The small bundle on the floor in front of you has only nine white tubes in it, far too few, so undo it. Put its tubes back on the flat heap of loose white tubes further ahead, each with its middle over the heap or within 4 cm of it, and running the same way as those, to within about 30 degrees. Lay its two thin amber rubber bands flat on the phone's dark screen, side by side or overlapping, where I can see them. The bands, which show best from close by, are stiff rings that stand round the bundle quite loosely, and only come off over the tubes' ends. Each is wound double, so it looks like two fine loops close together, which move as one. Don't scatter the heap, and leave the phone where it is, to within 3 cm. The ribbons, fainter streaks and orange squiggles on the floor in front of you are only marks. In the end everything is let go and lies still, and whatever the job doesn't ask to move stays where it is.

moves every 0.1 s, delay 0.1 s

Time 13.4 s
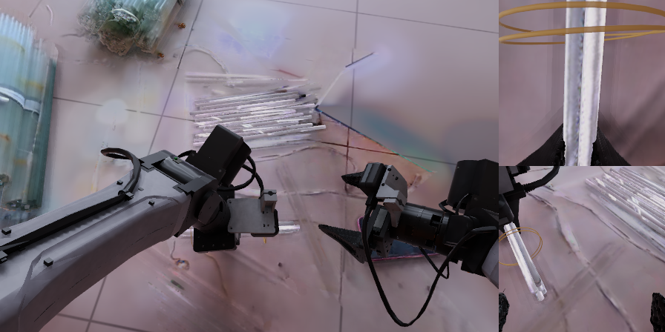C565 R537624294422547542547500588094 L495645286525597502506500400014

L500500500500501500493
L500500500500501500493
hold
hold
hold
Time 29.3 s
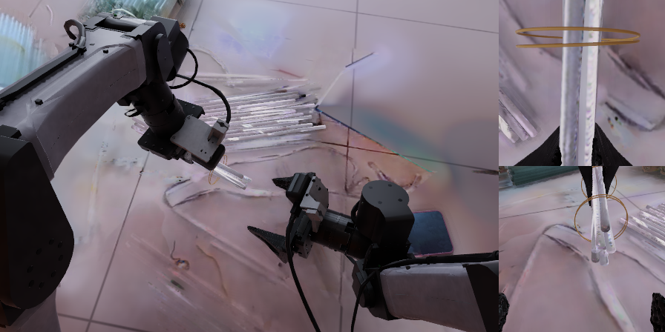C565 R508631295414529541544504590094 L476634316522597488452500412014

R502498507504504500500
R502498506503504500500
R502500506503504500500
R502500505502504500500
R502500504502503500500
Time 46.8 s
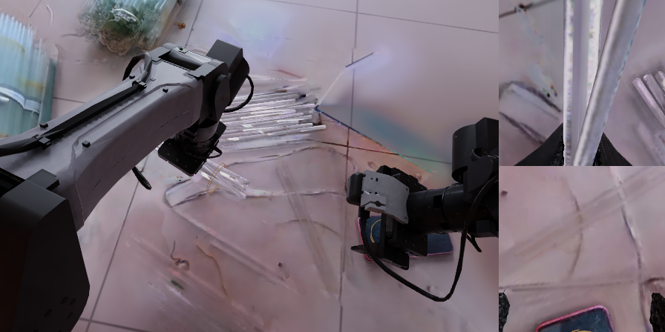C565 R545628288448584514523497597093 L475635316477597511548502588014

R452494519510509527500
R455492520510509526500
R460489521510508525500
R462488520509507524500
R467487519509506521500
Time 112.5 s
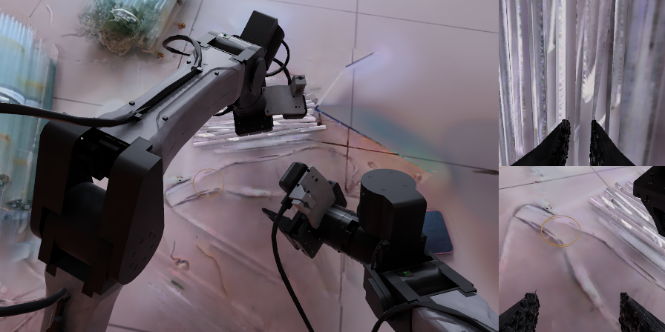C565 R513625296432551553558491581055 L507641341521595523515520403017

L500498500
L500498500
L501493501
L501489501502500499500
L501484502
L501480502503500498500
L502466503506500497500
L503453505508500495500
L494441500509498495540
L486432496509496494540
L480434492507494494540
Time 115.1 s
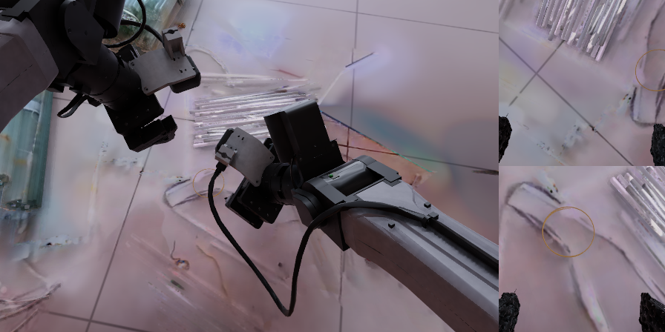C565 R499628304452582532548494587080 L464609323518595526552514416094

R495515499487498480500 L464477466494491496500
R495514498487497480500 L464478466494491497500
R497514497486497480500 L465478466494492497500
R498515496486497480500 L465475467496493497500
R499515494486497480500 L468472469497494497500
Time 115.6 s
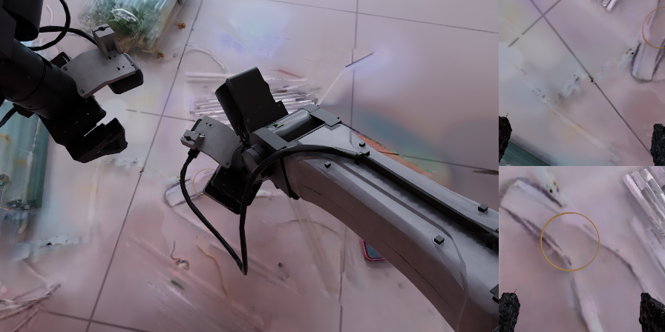C565 R493630307467592521544496589080 L447605314516597520565505424094

R501514492487497481500 L473470473499495497500
R503513490488498483500 L480472477500497497500
R503512491488498483500 L485475479501498498500
R503512492488498483500 L489477481501499498500
R503512492489498484500 L491477483
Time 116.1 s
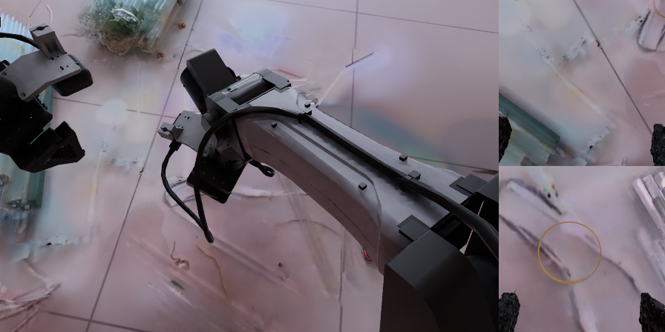C565 R489632310479597512541498591080 L435601307516597517572500431094

R505512489489498485500 L493477485502500498500
R507511488490499485500 L494478486
R507510489491499487500 L497480488503500498500
R506511489491499487500 L499482489503501499500
R505511489490499486500 L502483491503502499500
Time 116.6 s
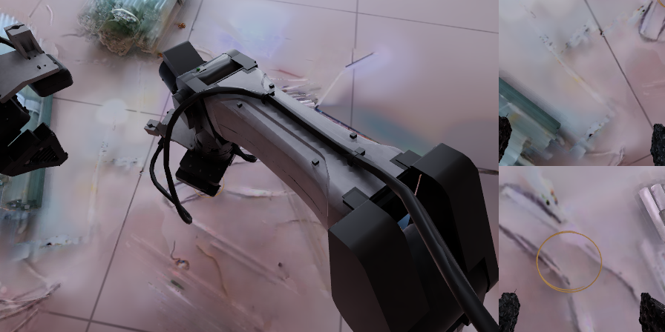C565 R486633311488599506539500592080 L432599305516597516574499433094

R503511491490499485500 L502483491503502499500
R506511489491499487500 L502483492503502499500
R510510486491500489500 L502483492504501499500
R514508485492500490500 L502485494504501499500
R512507488494501491500 L502489495
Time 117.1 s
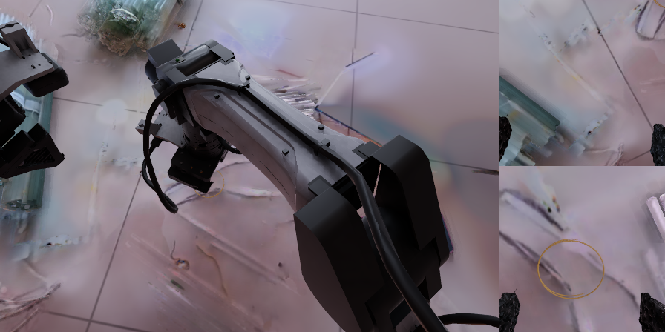C565 R484634311494600501538501593080 L432596303516597517574499432094

R510508490494501492500 L501496498
R510508490495501492500
R508507491495500493500 L499503501
R507505491496500495500 L499503501
R503501494498500497500 L500503502
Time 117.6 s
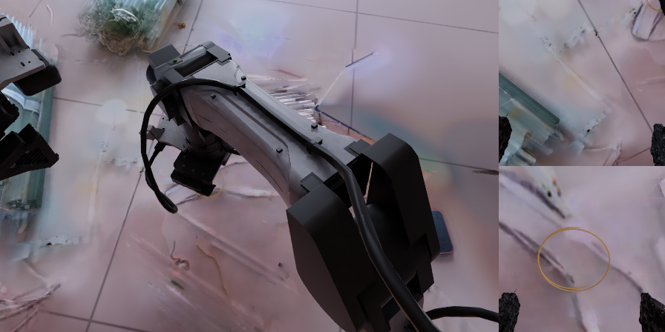C565 R486636310499600497539503592080 L432594302517597519573500432094

R502500497 L500503502
L500503501
L500503501
L500503501
L500503501
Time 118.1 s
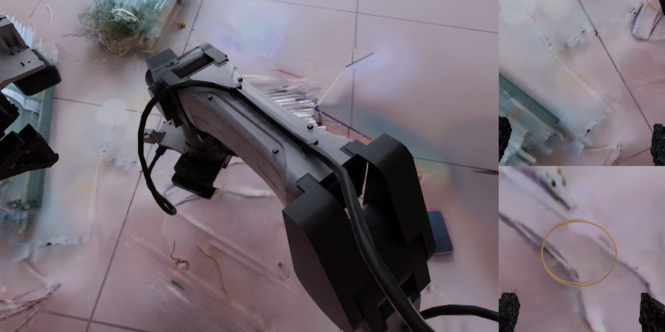C565 R487636309502600496539503592080 L432594302517597519573500432094

L500503501
R496507502501499501500 L500503501
R492514503502499502500 L500503501
R492515503503499502500 L500503501
R492521503502499501500 L500503501
R494522502502499501500 L500503501
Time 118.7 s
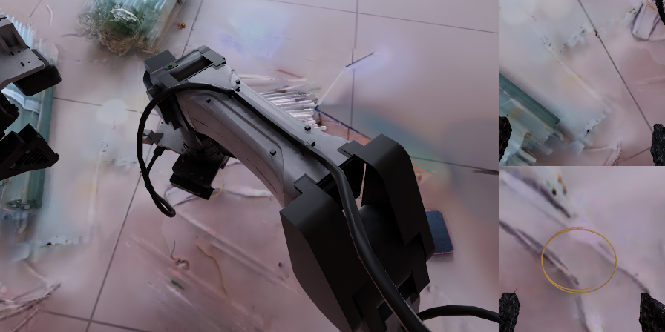C565 R486637309501600497538502592080 L432594302517597519573500432094

R495520503 L500503501
R497519503 L500503501
R497518503 L500502500
R498518502
R499519501
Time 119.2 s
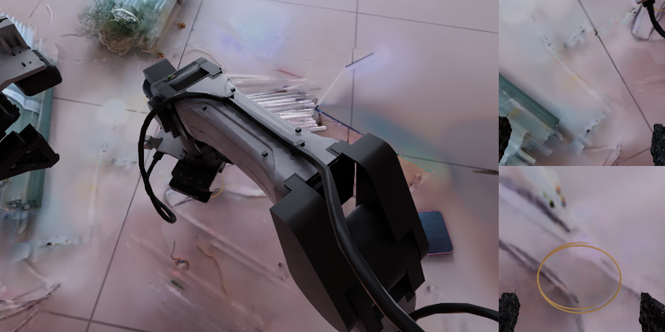C565 R485641309500600499538501593080 L432594302517597518573500432094

R499519501
R498518502
R498515501
R499513501
R499511501
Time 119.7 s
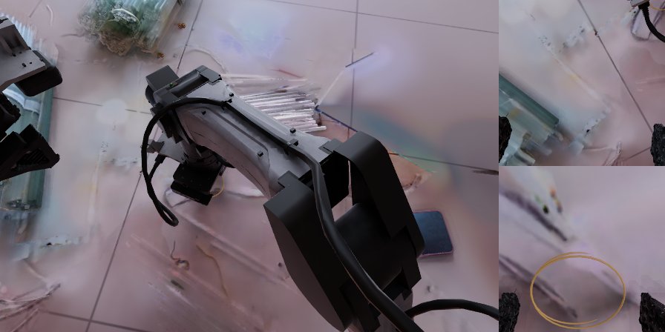C565 R485644309500600499538501593080 L432594302517597518573500432094

R499510500
R499509500
R499509500
R500508500
R500507500
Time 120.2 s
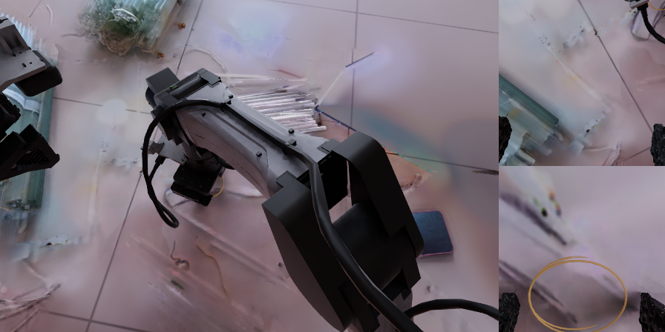C565 R484645309500600499537501593080 L432594302517597518573500432094

R500506499
R501506499
R501506499
R501506499
R501506499
R501506499
R501506499
R501506499
R501506499
R500504499
R499502500
R499502500499500500475
R499502500499500500475
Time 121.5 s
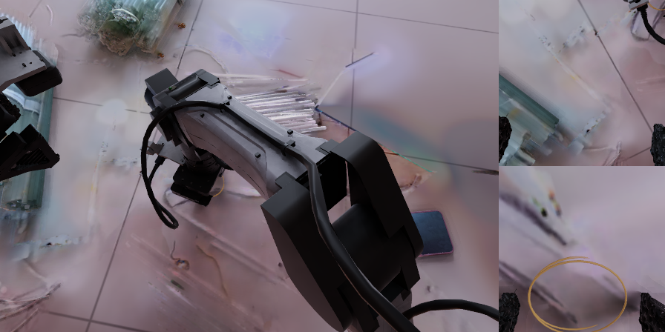C565 R484645310501600500537500593074 L432594302517597518573500432094

R499502500499500500488
R499502500499500500495
R499502499499500500495
R499502499499500500495
R499502500499500500505
R499502500
R499502499
R499502499
R499502500
R499502499
R499502499
R499502499
R499502499
R499502500
R499502500
R499502499
R499502499
R498498500499500501500
R498494501500500502500
R497491502
R497487503502500503500
R497487503502500502500
R497487503502500502500
R497487503502500502500
R497487503502500503500
R497487503502500503500
R497487503
R497488503
R498488503
R498488503
R498488503
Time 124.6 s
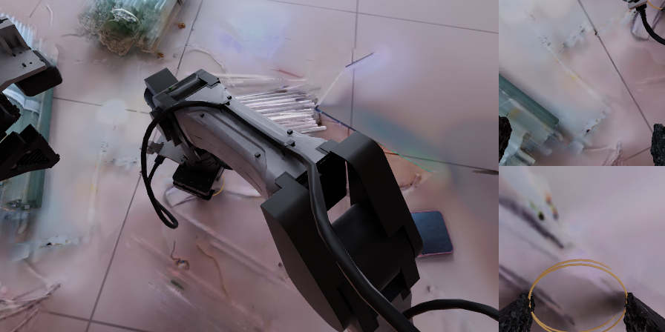C565 R484645310500600501537499593061 L432594302517597518573500432094

R498490502
R498493502
R499498501
hold
hold
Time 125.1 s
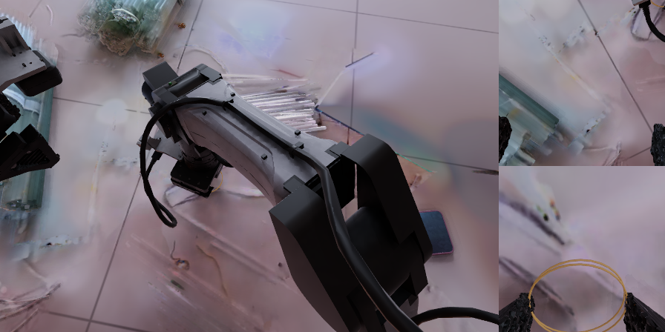C565 R483642311498600503537498593061 L432594302517597518573500432094

hold
R509494498
R519487495
R532485490
R545488487498498498500
R542496489498498498500
R541504490498496498500
R541509488498495498500
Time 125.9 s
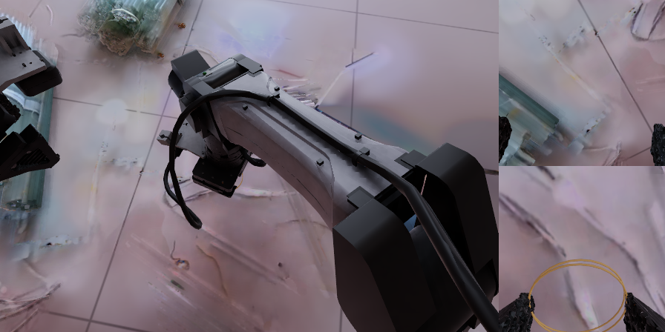C565 R494635308497600504538498592061 L432594302517597518573500432094

R545509486498494499500
R532506492499495500500
R531505493500495500500
R533506492500494500500
R543508486499494499500
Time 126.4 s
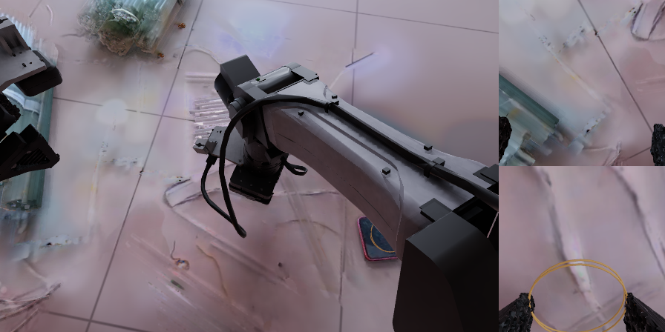C565 R508635305497600502535499594061 L432594302517597518573500432094

R534507490499495499500
R533506491500495500500
R534507490499494500500
R542509484498493499500
R533508489498495499500
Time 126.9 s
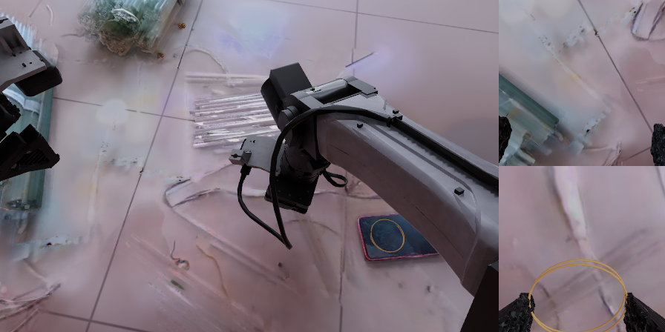C565 R523634302497600502532499595061 L432594302517597518573500432094

R532508488499494499500
R534508487499493499500
R542509482498493499500
R534508487498495499500
R532508488498494499500
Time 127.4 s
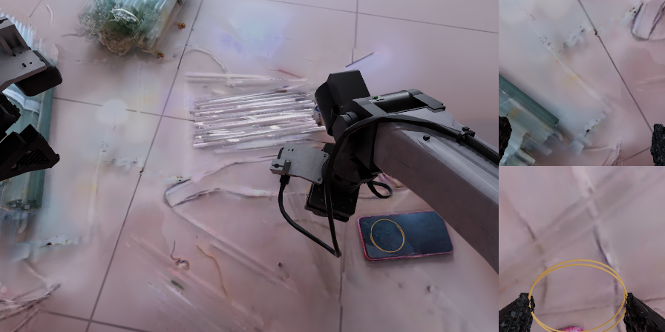C565 R537634299497600503530498595061 L432594302517597518573500432094

R534509486497493499500
R541510481497492499500
R532509484497494499500
R530508484497493500500
R532508484497492500500
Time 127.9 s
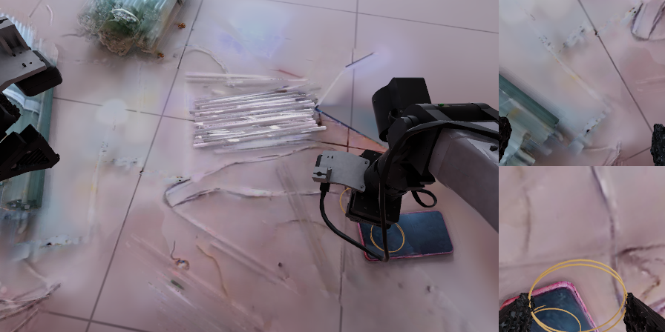C565 R551634297498600503528497596061 L432594302517597518573500432094

R541509480496493500500
R531509482496494500500
R528509481496493500500
R530510479495492500500
R538510477495492500500
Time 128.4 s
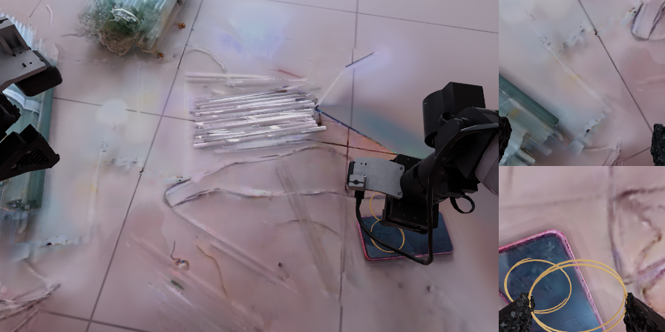C565 R564633295498600504524496597061 L432594302517597518573500432094

R528510480495494500500
R524510480495492500500
R521510481495492501500
R523510480495493501500
R522510481495495501500
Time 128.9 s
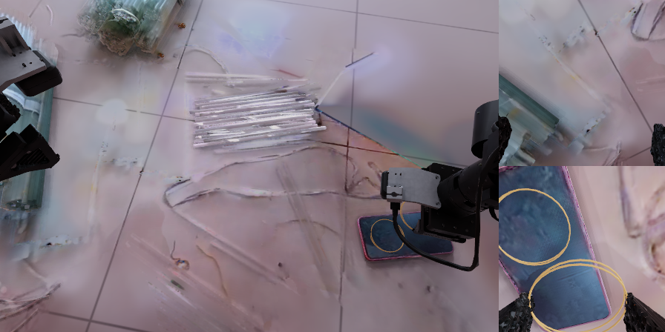C565 R578633292499600505521496598061 L432594302517597518573500432094

R513515484495495501500
R507518487495495501500
R504521488494496502500
R502521488494497502500
R500524487493498502500
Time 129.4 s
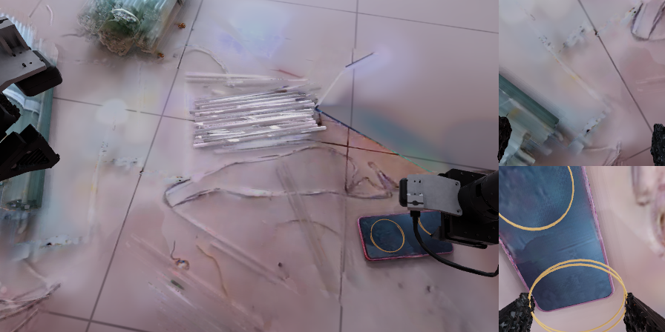C565 R583633290499600506517495598061 L432594302517597518573500432094

R498526487493498502500
R497528487493499502500
R497528487493499502500
R498525488494499502500
R498522488494499502500
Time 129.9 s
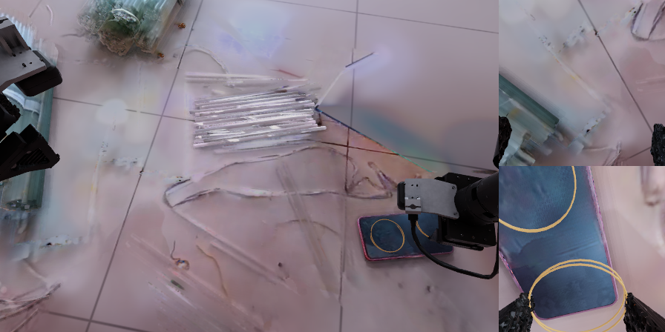C565 R584637290499600505517495598061 L432594302517597518573500432094

R497519488494499502500
R497519487493499502500
R497519486493499502500
R497515488494499502500
R499508492497499501500
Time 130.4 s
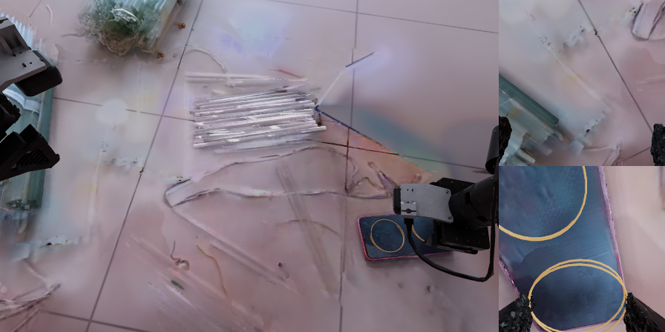C565 R583640288498600502516499599061 L432594302517597518573500432094

R501502497
R502501499
hold
hold
hold
